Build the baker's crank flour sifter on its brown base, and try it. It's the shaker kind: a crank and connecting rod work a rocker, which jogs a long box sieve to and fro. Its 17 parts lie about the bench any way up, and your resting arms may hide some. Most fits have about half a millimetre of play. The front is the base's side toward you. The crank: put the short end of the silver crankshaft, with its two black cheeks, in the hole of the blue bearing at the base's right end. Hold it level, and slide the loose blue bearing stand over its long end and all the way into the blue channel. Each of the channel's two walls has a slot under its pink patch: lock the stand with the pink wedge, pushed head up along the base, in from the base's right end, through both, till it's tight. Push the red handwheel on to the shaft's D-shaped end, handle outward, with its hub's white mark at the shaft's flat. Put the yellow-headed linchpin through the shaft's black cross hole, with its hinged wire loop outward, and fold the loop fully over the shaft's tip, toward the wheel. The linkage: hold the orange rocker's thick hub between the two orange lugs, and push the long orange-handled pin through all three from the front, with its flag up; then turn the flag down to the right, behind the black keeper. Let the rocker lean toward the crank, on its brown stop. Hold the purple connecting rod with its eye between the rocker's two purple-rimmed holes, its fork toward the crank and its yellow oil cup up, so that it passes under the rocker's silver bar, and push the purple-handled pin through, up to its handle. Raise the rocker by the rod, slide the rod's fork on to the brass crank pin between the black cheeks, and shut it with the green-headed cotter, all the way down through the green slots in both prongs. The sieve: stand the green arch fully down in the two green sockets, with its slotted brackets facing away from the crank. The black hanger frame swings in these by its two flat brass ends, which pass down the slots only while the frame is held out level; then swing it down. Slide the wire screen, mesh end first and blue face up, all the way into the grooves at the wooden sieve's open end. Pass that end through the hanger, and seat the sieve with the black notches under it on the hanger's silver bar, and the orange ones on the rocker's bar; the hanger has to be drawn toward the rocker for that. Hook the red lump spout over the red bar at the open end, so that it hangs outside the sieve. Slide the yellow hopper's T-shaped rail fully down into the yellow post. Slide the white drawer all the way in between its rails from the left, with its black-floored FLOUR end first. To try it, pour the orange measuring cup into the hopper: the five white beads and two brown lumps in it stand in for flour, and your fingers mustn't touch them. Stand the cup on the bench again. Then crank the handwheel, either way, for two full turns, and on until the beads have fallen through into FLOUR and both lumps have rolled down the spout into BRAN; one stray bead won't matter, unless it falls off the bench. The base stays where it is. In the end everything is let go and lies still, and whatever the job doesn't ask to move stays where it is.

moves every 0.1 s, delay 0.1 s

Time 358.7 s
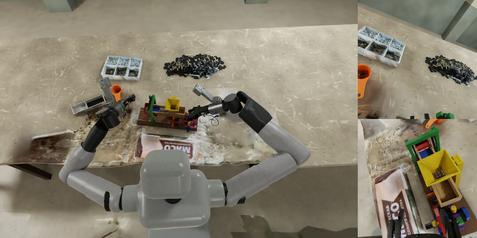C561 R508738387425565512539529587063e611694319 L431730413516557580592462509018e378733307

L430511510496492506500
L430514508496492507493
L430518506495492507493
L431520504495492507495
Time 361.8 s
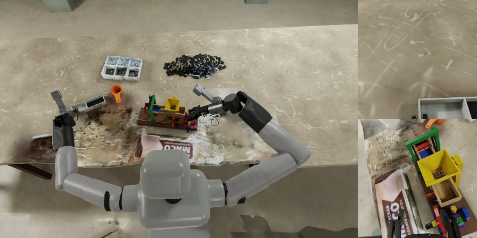C561 R508738387425565512539529587063e611694319 L328781419467571562588500547012e376733302

L499503503
hold
L500501501501500500494
L499502501501500500494
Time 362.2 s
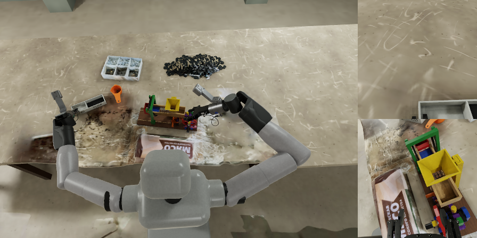C561 R508738387425565512539529587063e611694319 L327782420467570563588499547010e377733303

L500503500500500500492
L500502499
L500502499
L500502499
L500502499
L500502499
L500502499
L500502499
L500502500
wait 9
L500494499
L500487499
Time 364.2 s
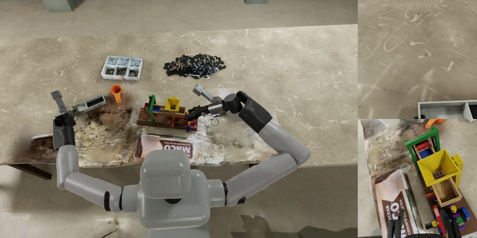C561 R508738387425565512539529587063e611694319 L327782421467570563588499547003e377733303

L500480500
L500474503
L500475503
L499478502
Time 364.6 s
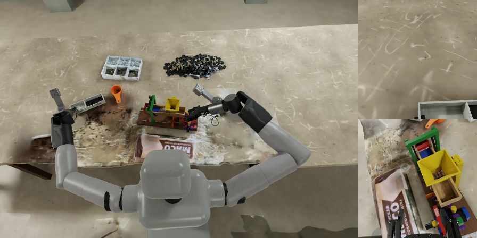C561 R508738387425565512539529587063e611694319 L327777420467571562588500547003e376732303

L499485502
L499491502
L500495502
L500495502
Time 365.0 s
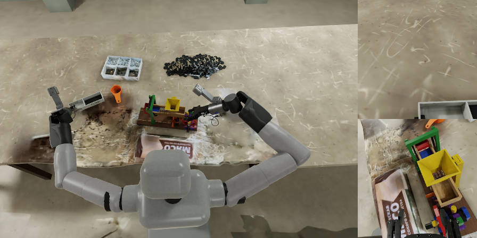C561 R508738387425565512539529587063e611694319 L327774420467571562588500547003e376731303

L500495501
L500496501
L500497501
L500498500
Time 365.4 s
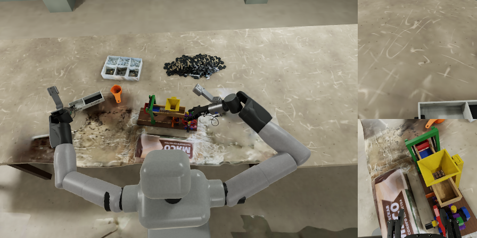C561 R508738387425565512539529587063e611694319 L327773420467571563588500547003e376730303

L500498500
L500497501
L499497501
L499497501
L500498501
L500498501
L500498501
L500498501
L505489500501502500498
L509481499501504500498
L527479500502511501498
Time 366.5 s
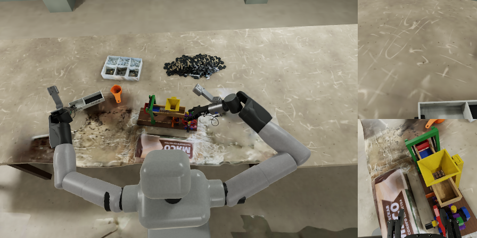C561 R508738387425565512539529587063e611694319 L328771420468570563589499546003e375730302

L543482500504517502498
L556493499505522502498
L560503497504523502498
L562511495503522503498
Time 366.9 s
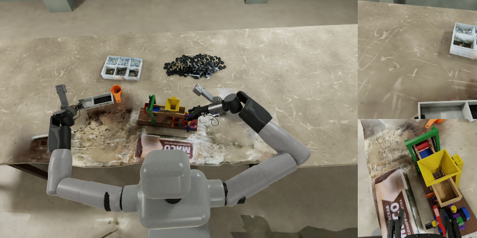C561 R508738387425565512539529587063e611694319 L347765421484566574598499522003e372727294

L562512495503520503498
L558514494502517502498e499505489
L554514495502514501498e501508493
L544510496502509500498
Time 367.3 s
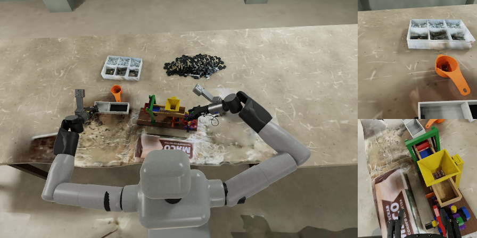C561 R508738387425565512539529587063e611694319 L371770421502562578600502496003e370727288

L535508496501505500498
L518503498
L507501499
hold
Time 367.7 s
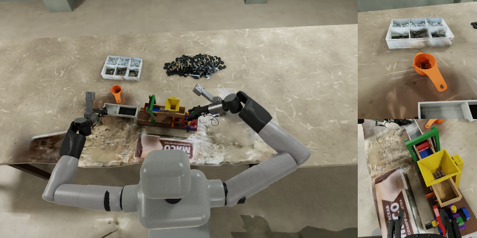C561 R508738387425565512539529587063e611694319 L382773420507561579599502489003e371728287

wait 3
L504500500
L508501499
L510502499
L511502499
